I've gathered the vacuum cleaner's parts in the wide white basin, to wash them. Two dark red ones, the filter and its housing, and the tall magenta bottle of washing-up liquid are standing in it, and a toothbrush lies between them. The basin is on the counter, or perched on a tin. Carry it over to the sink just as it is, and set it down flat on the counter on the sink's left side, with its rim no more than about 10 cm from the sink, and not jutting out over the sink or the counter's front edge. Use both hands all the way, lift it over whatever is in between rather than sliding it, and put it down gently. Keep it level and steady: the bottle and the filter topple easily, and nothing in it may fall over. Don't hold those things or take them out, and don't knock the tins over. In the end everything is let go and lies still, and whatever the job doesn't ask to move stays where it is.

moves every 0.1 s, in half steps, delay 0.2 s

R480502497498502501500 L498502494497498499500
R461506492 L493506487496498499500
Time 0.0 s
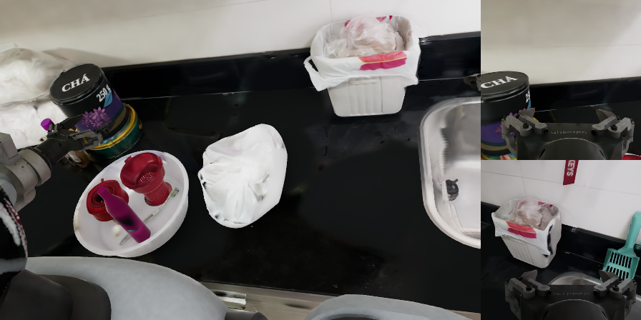C547 R580626391482556581598500522103e585586240 L383626417539525589591504458102e326634267

R437504488497502503490 L491506482493498498490e473464484
R430504488497504503490 L490506478491496499490e464452483
R424500489497502503487 L490506478492496501486
R423502485497502503492 L492506477491498499492
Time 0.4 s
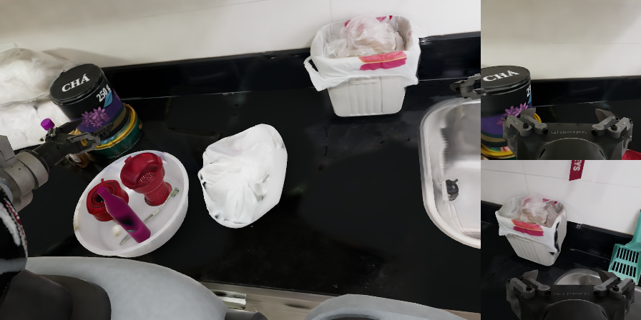C547 R571628389484558580598502518095e585588239 L381627414537529588592501461094e324630265

R425500486497502503489e501488496 L490506478491496499489e479464484
R423502485497502503492e503480501 L490504478491496499493e473454482
R425504486496502499489 L492506477492498501489
R423504485494502502493 L488506479492496501493
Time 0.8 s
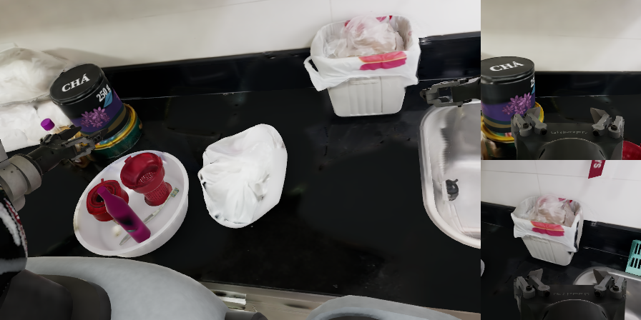C547 R557628387485559579599505514083e585588238 L379628410536534587593498463081e320624261

R423502485494500502490 L489506476491496499489e483464483
R424502484496500501493 L492504477493496498493e477452483
R425498486496502501489 L490508478492496501489
R423500485496502501492 L490508478491498499493
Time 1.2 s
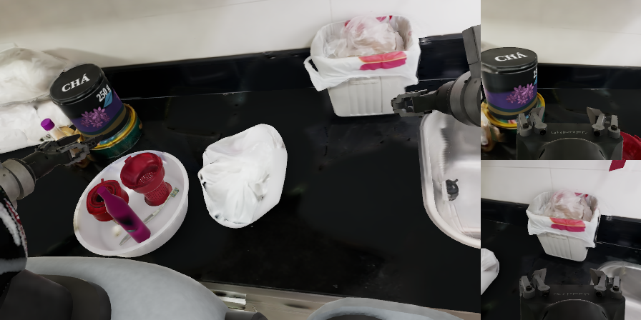C547 R543629384487562578599507511072e586584241 L377630405534539586594495466070e318619258

R423498487496502501489 L490504478491498499489e488466485
R424500484495502504493 L490506478491496499493e482456485
R426502483496502501490 L490506478492496501489
R426504483496502501493 L490506478492496501493
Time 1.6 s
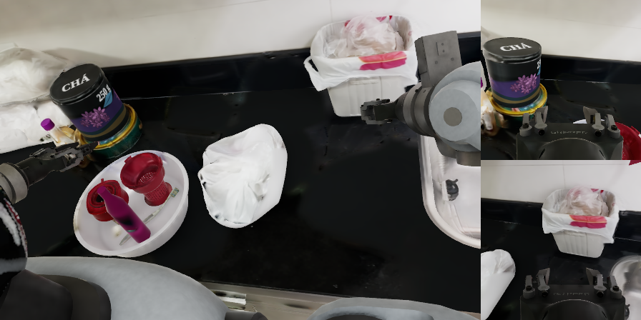C547 R529628381488564576599510507060e587577247 L374631401532545583594492468058e316613255

R424504482494500502489 L490504478491496499489e490466484
R426502483494502500492 L490506478491496499493e486454484
R426502483496502499489 L488508479492498501489
R426502483496500501493 L490508478491498499493
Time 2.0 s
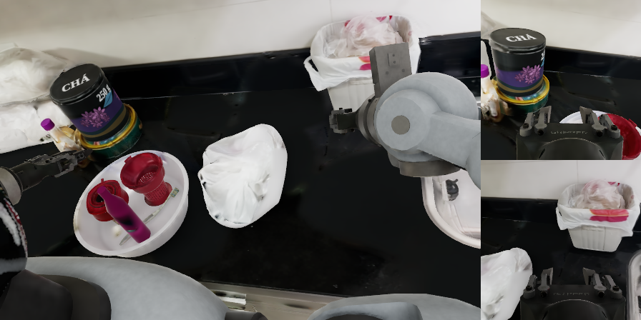C547 R515628379489566574599513503048e587566258 L372633397530550581595489472046e314608252

R428504483494502502490 L490506478491496499489e495468485
R429502485496502501492 L490506478493496498493e490456484
R426502483496500501490 L492508477492496501490
R426504482494502502493 L490508478491496499494
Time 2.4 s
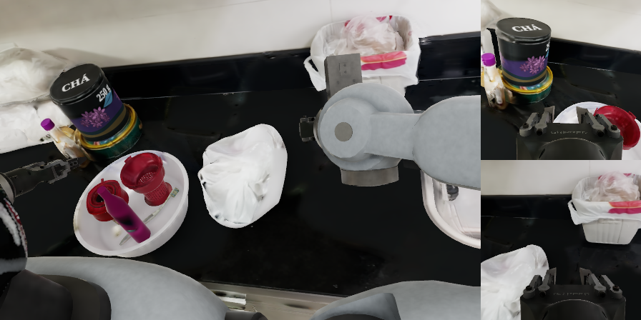C547 R501628376490568573599515499037e583554274 L370634392529555579596486475034e313603249

R426502483496502501500 L490506478491498499500e495466487
R426502483496500501500 L488508479491496499500e491454486
R428504483494502502500 L491508480492496501500
R427504485 L492508477492496501500
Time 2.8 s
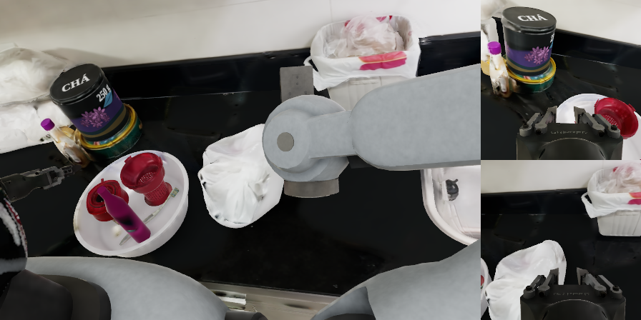C547 R486629373491570571598517496030e575545292 L368636388527559576596484478029e312598247

R428504487496502501500e445496589 L490508478491496499500e498464488
R430506487494504502500e446510587 L490508478491496499500e496452489
R426506488495502504500 L488510479492498501500
R426506488497502503500 L491510480491498499500
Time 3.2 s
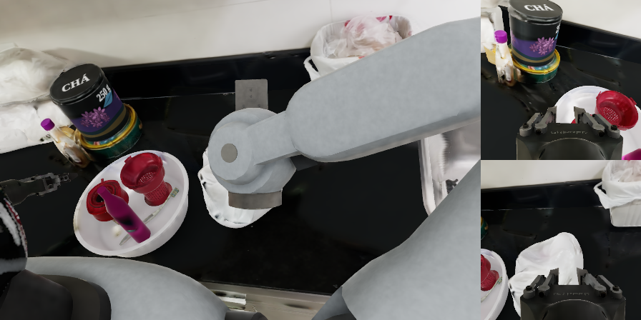C547 R473630370493572569598518492030e563541309 L366638383525564572597482482029e312592244

R430508488496504501500 L490510478490496497500e499464492
R430510487494502502500e435532574 L486510479491496499500e497452491
R430510488495502504500e439544568 L488512479492496501500
R427514485496504506500 L491512480491496499500
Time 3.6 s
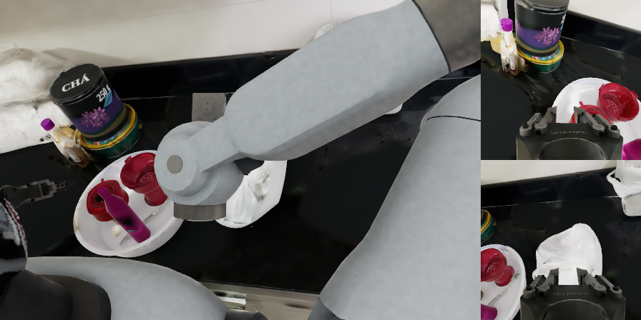C547 R459631368494574567598519489030e549542324 L364640379525568569597480486029e312586243

R428516487497504503500 L491512480491496499500e501466496
R430520487494504502500e423532552 L489512481492496501500e501460496
R435524489494504502500e430544548 L488514479491496499500
R434528487495504504500 L491514480491496499500
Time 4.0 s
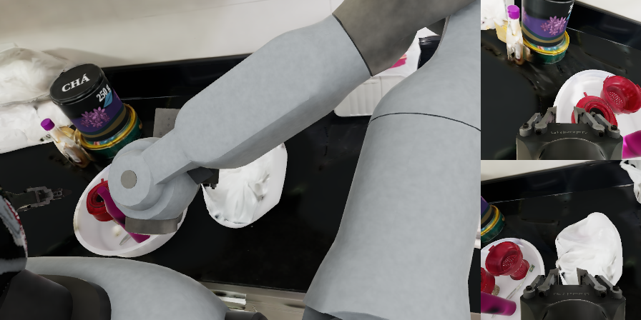C547 R445634365494576565597521485030e535548335 L362642375523572565597478490029e312580241

R443532488495504504500 L490512482491496499500
R452532491 L491510486494498500500
R466528495496502501500 L490510489494498500500
R475526494e472538516 L490508491494498500500e500484500
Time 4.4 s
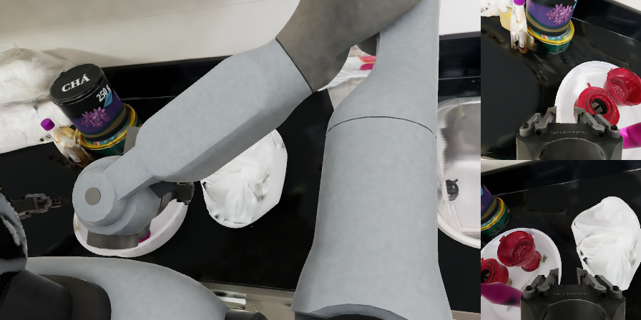C547 R433640363494578563596523481030e522554342 L361645372523576561597477493029e312578241

R482522498498504501500e479538514 L491506493
R485522493 L494506494498498501500
R487516498 L496506495
R491514499498502501500 L498506494497498499500
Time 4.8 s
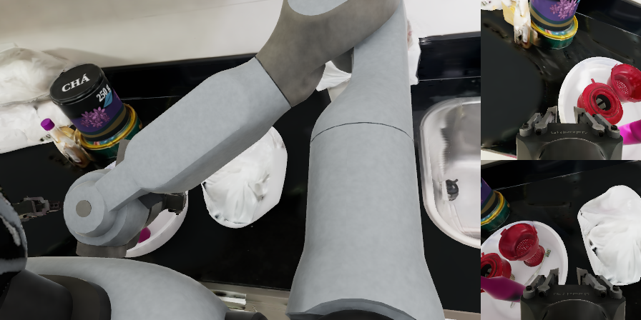C547 R429645362494578562595523480030e517559345 L359646370522577560597477495029e312576240

R491514499 L500506494
R493514498 L497506492496498501500
R493516498 L495506493
R496512499e499520504 L499502496
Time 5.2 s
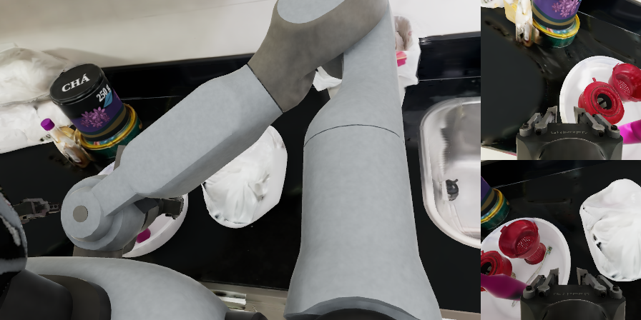C547 R427647361495579561595523478030e514562346 L359647369521578559597476497029e313576240

R497506499e503516503
hold
hold
hold
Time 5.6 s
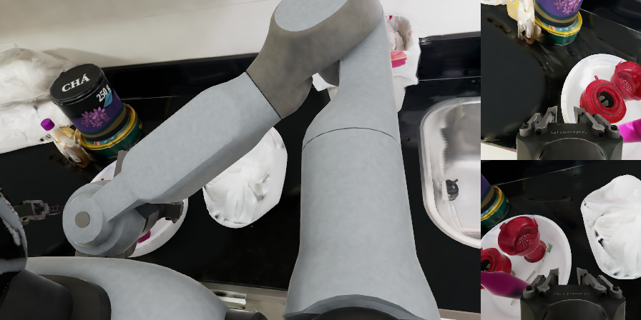C547 R427649361494579561595523479030e514564346 L359647369521578558597476497029e312576241

R500516513 L505516509
R500530525498502501500 L509532520
R504546537 L512548528
R502554542 L509554533497500499500
R504536524 L505536520e489520534
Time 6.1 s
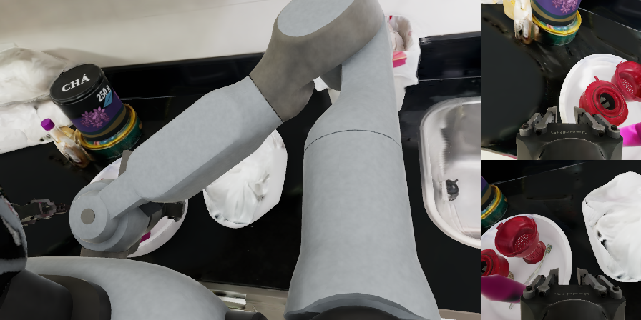C547 R426654366494579561595524478030e514567347 L361652373521578559597477496029e310576245

R503530520 L500532519e491522529
R497532527 L505532526
R501538527 L506534523
R502522516 L500520513
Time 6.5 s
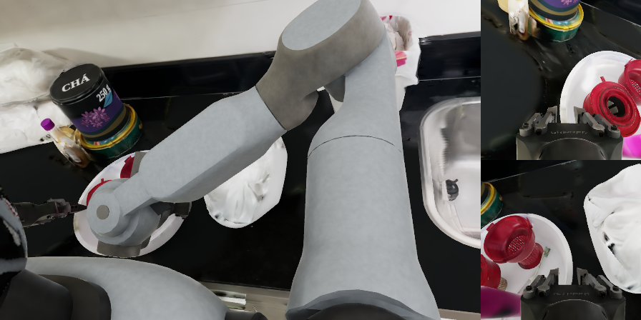C547 R426661371494579561595524478030e515572347 L363660378522579558597476496029e308578253

R501516510 L499516509
R498516513 L500518513e497514516
R499512509 L501514508e498516511
R499506504500500500495 L498506505500498500495
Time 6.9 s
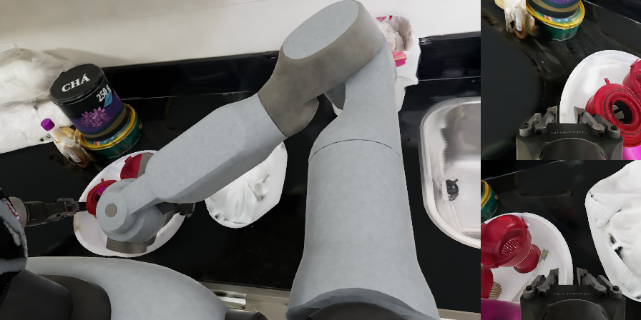C547 R426665374495579561595523478030e515575347 L364664380522579558597476496029e307579258

R498502501500498500495 L499502503500498500495
R500502500500500500488 L499502503500500500488
R501502502500500500490 L499502503500500500491
R501502502500500500487 L498502501500500500488
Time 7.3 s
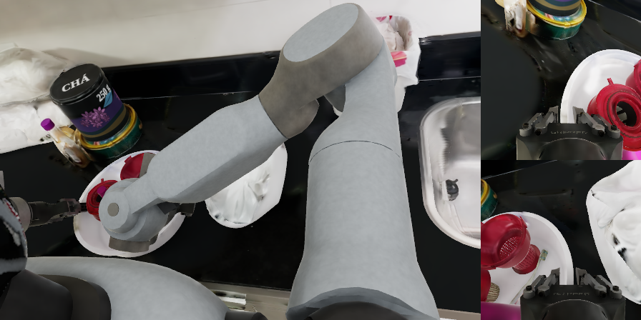C547 R426666375495579561595524478024e515576347 L363664381522579558597476496022e306580259

R500502500500500500492 L500500500500500500492
R500500500500500500492 L501500502500500500492
R500500500500500500495 L498500501500500500495
R500500500500500500489 L498500501500500500490
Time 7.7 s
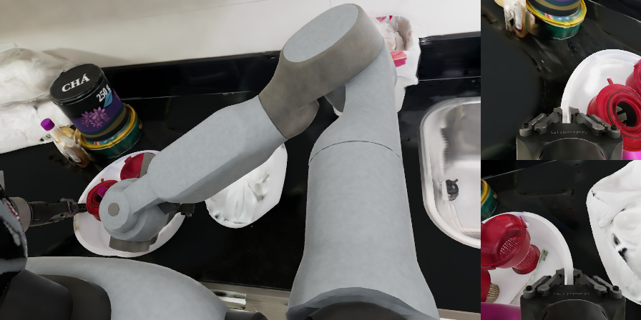C547 R426666375494579561595524478013e515576347 L364664381522579558597476496011e306580259

R500500500500500500489 L498500501500500500490
R500496500500500500489 L498496501500500500490
R500492500 L498492501
R503486501 L498486501
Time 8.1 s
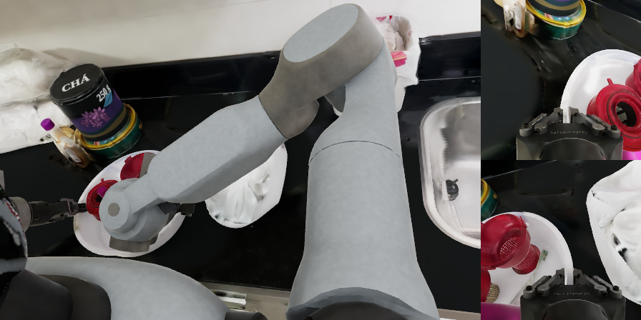C547 R426666375494579561595524478013e515575347 L364664381522579558597476496010e306580259

R503480503 L499480503
R501478504 L499478503
R501482502 L499482503
R501488504 L499488503
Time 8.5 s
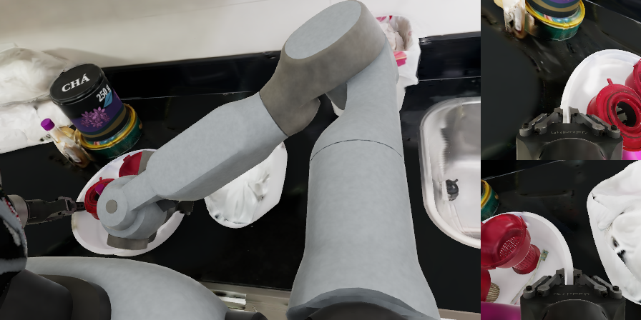C547 R426664374494580560595524478012e516574347 L363662381522579557597475496010e307580258

R501492504 L499494503
R503496501 L499496503
R503496501 L499496503
R501496502 L499496503
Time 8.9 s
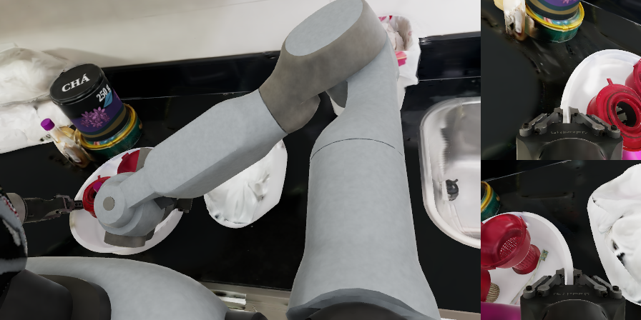C547 R426662374494579560595523478012e516574347 L364661381522579557597475496010e307581258

R501496502 L499496503
L499496503
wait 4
R500492500 L498492501
R501482502 L498482501
R502460506500498500490 L500462500500496500490
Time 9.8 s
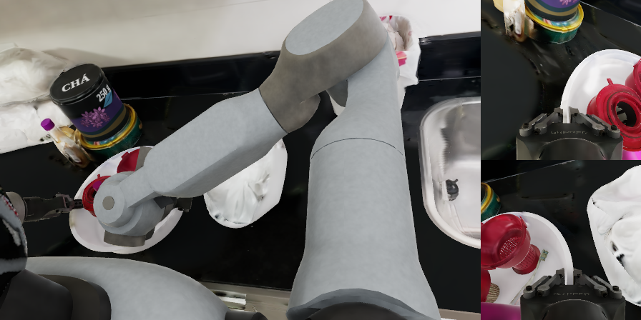C547 R426662375494579561595524478012e517572347 L364660381522579558597476496010e307581258

R501444510500496500490 L501446502
R504430522501494502490 L503430508503494501490
R506426530501490502490 L503424509503490501490
R511424537503490501490 L507424514503490501490
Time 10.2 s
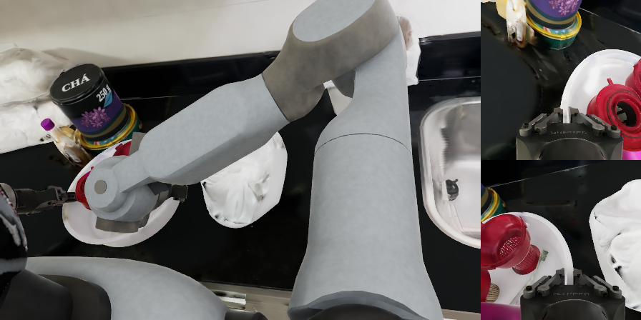C547 R426651377493580560595523481012e520568346 L364650381520579558597475500010e307582257

R514426540502492499490 L510426518503492501490e494490530
R520432540500492500490e547486482 L518430521501492502490e492488543
R527436539e550492480 L525434523501494502490
R538446531501498502490 L536446523
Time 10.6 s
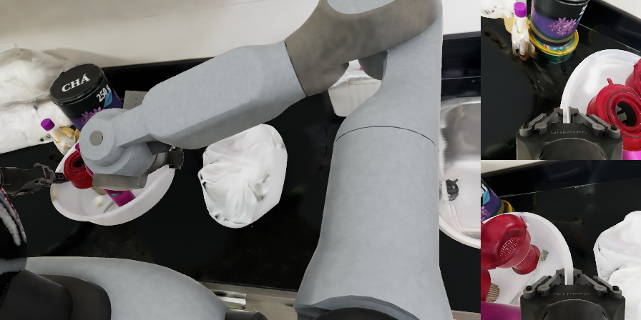C547 R429636384488579560597523488012e529562342 L366635384516579559597476507010e306581263

R544452529 L542452523502498499490
R553464519 L551464518
R558470514 L556472514
R563480505 L561480510500504500490
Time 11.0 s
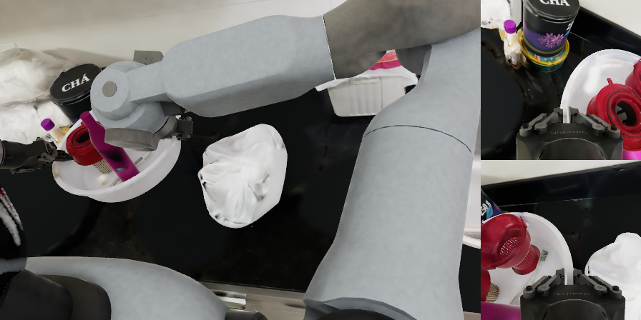C547 R438627389487579560597524489013e540560337 L375625388515579559597476509010e305580276

R565486503500504500490 L562484508
R567490498 L563490505503504501490
R566492496500504500490 L565494503
R568496493 L564496501500504500490
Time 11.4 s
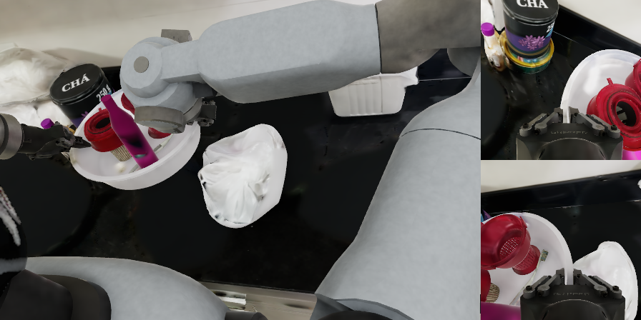C547 R451623390488579560596524488013e551560330 L388622389516579559597475507010e306578290

R567498491500504500490 L564496501500504500490
R567498491 L564496501500504500490
R566498489500504500490 L563498499500506500490
R566500489500506500490 L563498499
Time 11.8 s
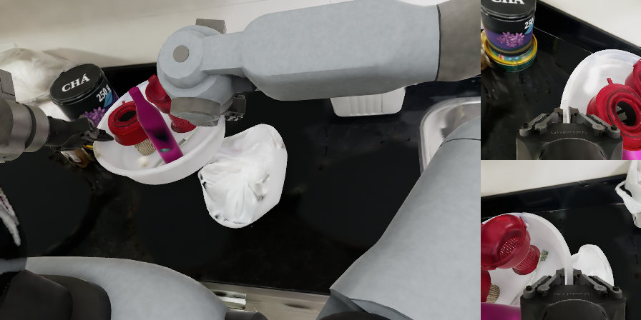C547 R464623388489579560596524485012e562561321 L402621390517579559597475504010e309576304

R566500489 L564500496501504502490
R568502489500504500490 L564502496499504503491
R567502487 L564502496500506500490e534468560
R565502486500504500490 L564502495e536464553
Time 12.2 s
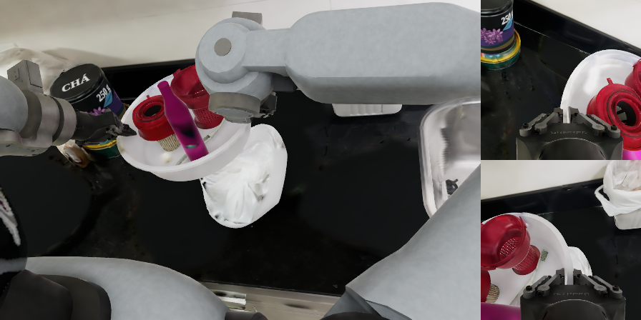C547 R478622386491579560595524482013e572563310 L415620389519579559597476501010e315573318

R565502486 L561502493500504500491
R567504485500504500490 L563504493
R566504483 L563506493498504501491
R566504483500504500490 L562508491
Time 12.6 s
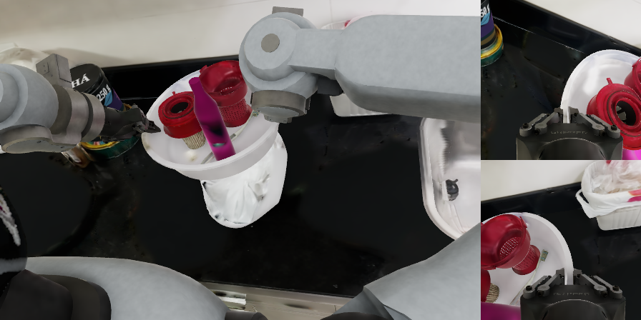C547 R491623383492579561595524480013e580566296 L429620388521578559597475499010e324568330

R565506481500504500490 L562508489498504501491e553468549
R563506480500504500490 L561510487e554466545
R563506480 L560510485501504502491
R562508478500504500490 L560512483
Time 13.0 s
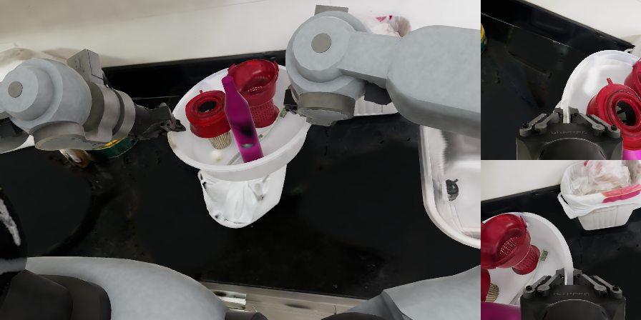C547 R504624379494579561595524478013e585569281 L442621385522579558597475497010e335563341

R562510476 L559514481
R562514476 L558516479498502501491
R561516474500504500490 L558518478e562480531
R560518471 L555522476498504501491e563480529
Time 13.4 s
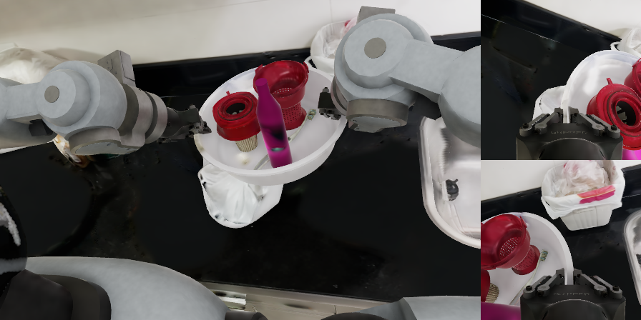C547 R517625374495579561594524477013e588573266 L455623382523578558597476495010e348559349

R557520469 L555524474
R555524468 L551528471
R554530466 L548532468
R547536464 L543540466
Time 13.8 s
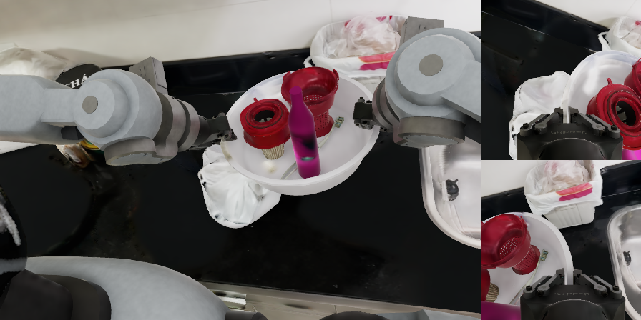C547 R529629368496579561594524476013e587577249 L467626376524578557597475494010e361557355

R542540462 L538544463
R535548460 L531550462
R528552460 L525554462
R520556461 L516560462
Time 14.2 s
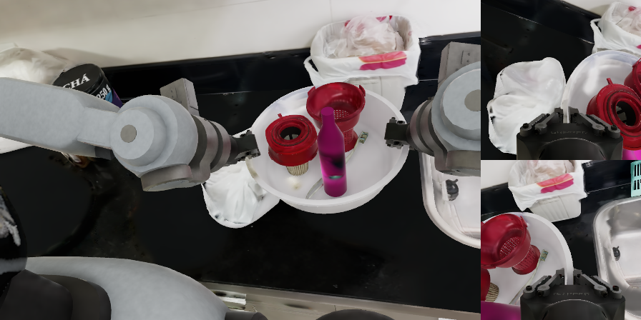C547 R537636361496579561594524476012e584580235 L475634370524578557597475494010e374558360

R515560463 L510562463
R510564467 L504566465
R506564468 L503568467
R503562473 L500566475
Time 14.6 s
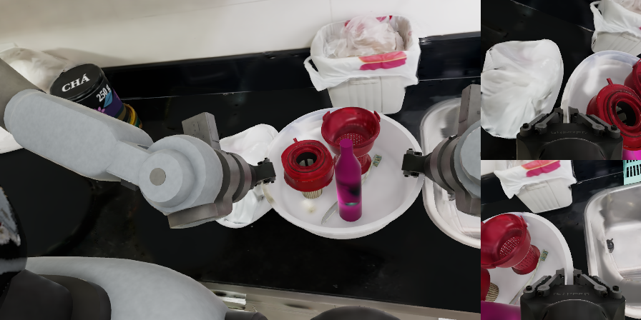C547 R540647354496579562594524476012e580581225 L479645363524578557597475494010e384562362

R502556480 L497558480
R500540487 L495542487
R501532491 L497536491
R502530495 L498534494
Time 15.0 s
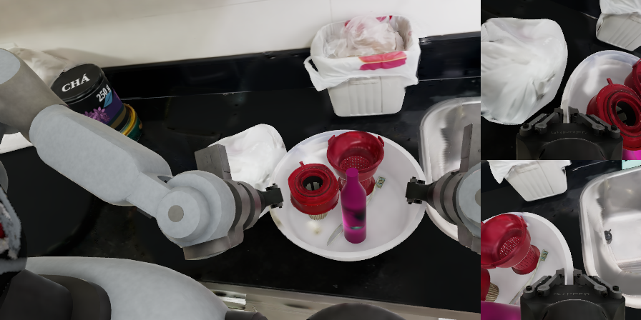C547 R541658351496579561594524475012e579580222 L479655359524579557597475494010e389567363

R501528496 L496532495
R501520497 L497524497
R501518497e501510502 L497520497
R502518499e501510502 L497520497
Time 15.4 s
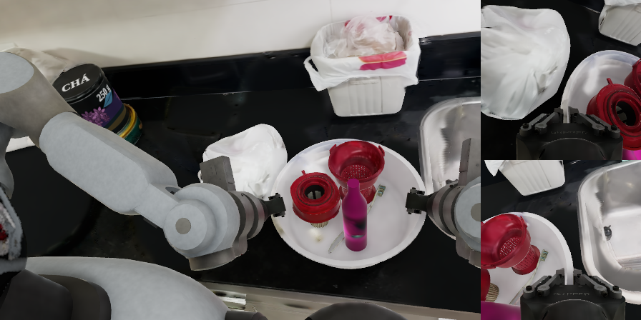C547 R541662350496579561594524475012e579579223 L479660359524579557597475493010e390569363

R502516499 L497520499
R502514499 L499518498
R502512499 L497516499
R502512499 L497516499
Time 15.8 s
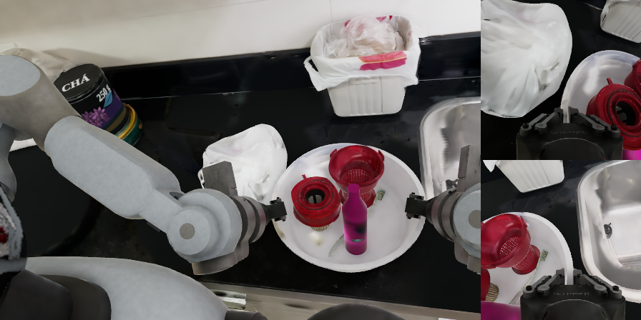C547 R541665350496579561594524475012e580580223 L479662358524579557597475493010e391571364

R502508499 L497512499
R502506499 L497510497
R499506498 L497508497
R499506498 L497508497
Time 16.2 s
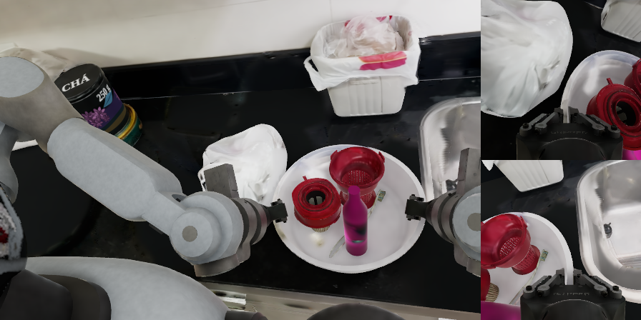C547 R541666350496579561594524475012e580580224 L479663359524578557597475493010e391571364

R501504497 L497508497
R501504497 L496508495
R499504498 L496508495
R499504498 L497506497
R499504498 L497506497
R501504497 L497504497
R501504496 L497504497
R501504496 L497504497
R501504496 L497502497
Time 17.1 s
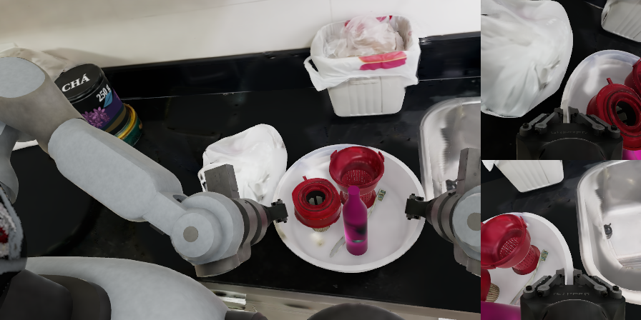C547 R541666350496579561594524475012e580580224 L479664359524579557597475493010e391572364

R501504496 L497502497
R501504497
R501504497
R501502497500502500509 L497500499500500500514
hold
R503502497499500498514 L501496502502500499510
R501500497499500498511 L506492506
R503492501500502500513 L506486506
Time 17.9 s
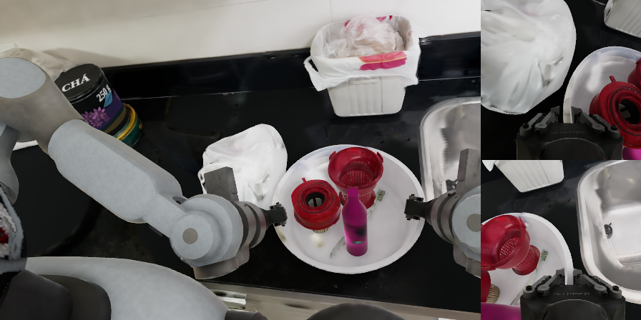C547 R541666350496579561594524475016e580580224 L478665358523579556597477494022e391572364

R499486503501500502507 L506482506
R504462505 L500462506
R508442506 L494444506
R516412509 L491414510501500497505
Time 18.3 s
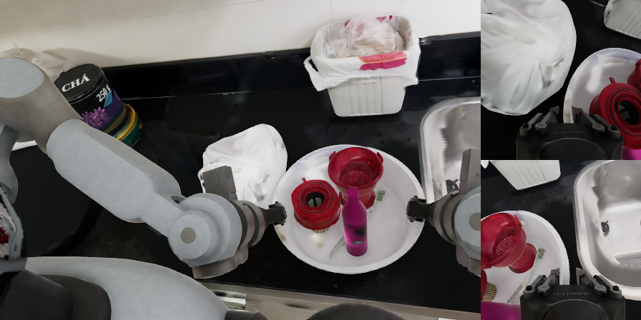C547 R542665348496581559594524474028e579581222 L477663358522579556597477494022e389570363

R522394509 L484396510501502497505
R524390513506500498540 L487394511504502494540
R523398511506500498540 L487404507503500497540e458446483
R514438510506498498540e498470494 L498442505503502497540e479464488
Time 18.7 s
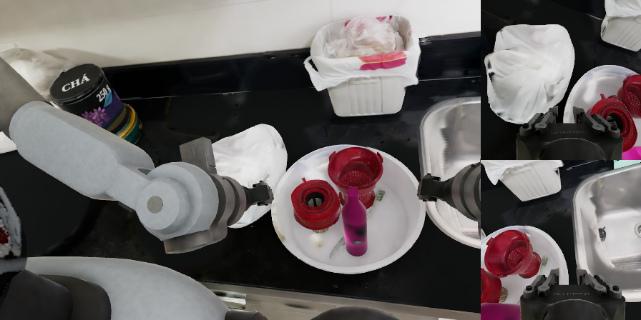C547 R546648348496581559593524473039e576582217 L472645359523580556597477494037e381562362

R508480504503500497540 L507474508505502496540
R498498501501500497533 L505494502502500499534
R494496502502498499521 L506494504502500499520
R494496502500498500508 L506492506501500497507
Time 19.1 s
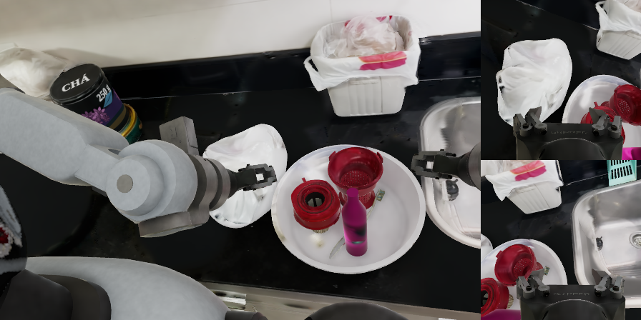C547 R549640349497579561594524474094e576579216 L471639359523579556597477493094e377557360

R496496501 L506492506
R499496503 L504494505
L503496503
L503496501
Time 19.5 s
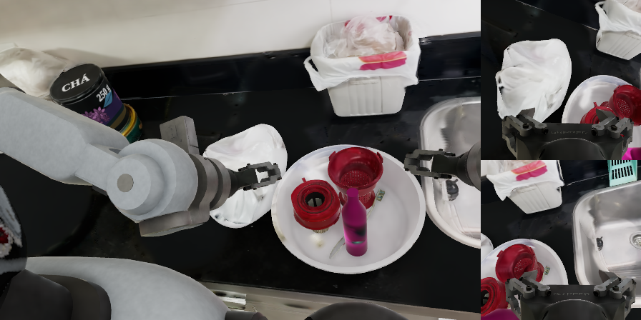C547 R548640349497580560594524474102e576579216 L472638360523579557597476494101e377557360

hold
hold
hold
hold
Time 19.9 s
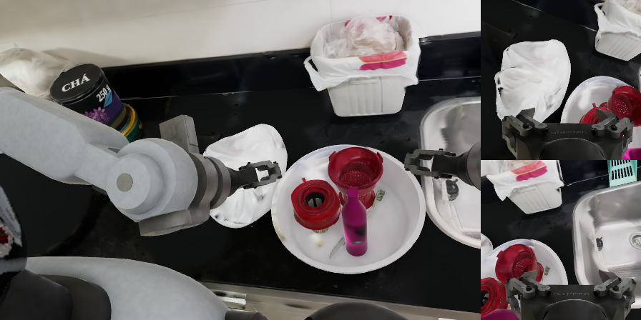C547 R548640350497580561594523474102e576579216 L472638360524579557597476493101e377557360

hold
hold
hold
hold
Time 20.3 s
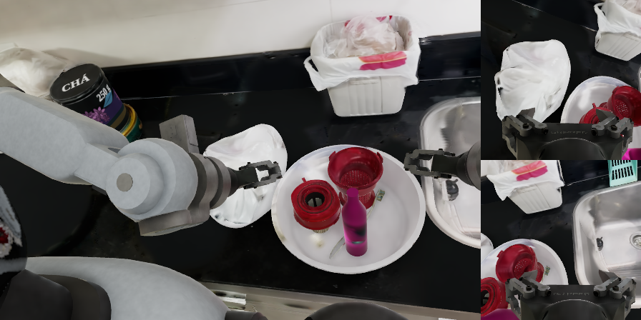C547 R548640350497580561594524474102e576579216 L472638360524579557597476493101e377557360

hold
hold
hold
hold
